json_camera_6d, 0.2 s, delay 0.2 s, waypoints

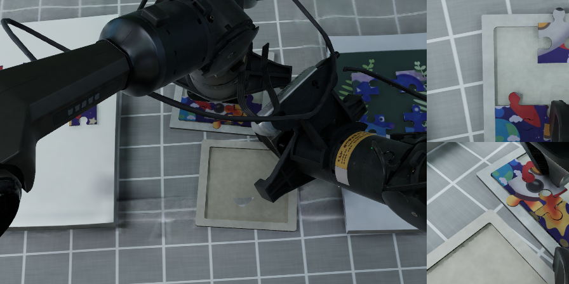R 60 -9 775, -54 -21 82, 71 -64 30, 0. L 11 -61 775, 7 15 99, 99 10 -8, 8. Camera 711, -2 -43 -90
{"right": {"position": [0.060, -0.009, 0.775], "rotation": [-0.461, -0.739, -0.491, 0.706, -0.641, 0.302], "gripper": 0.000}, "left": {"position": [0.011, -0.061, 0.775], "rotation": [0.110, -0.984, 0.138, 0.992, 0.100, -0.083], "gripper": 0.008}}

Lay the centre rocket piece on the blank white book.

{"right": {"position": [0.059, -0.009, 0.775], "rotation": [-0.456, -0.744, -0.488, 0.711, -0.635, 0.304], "gripper": 0.000}, "left": {"position": [-0.024, -0.069, 0.761], "rotation": [0.111, -0.985, 0.129, 0.991, 0.100, -0.087], "gripper": 0.002}}
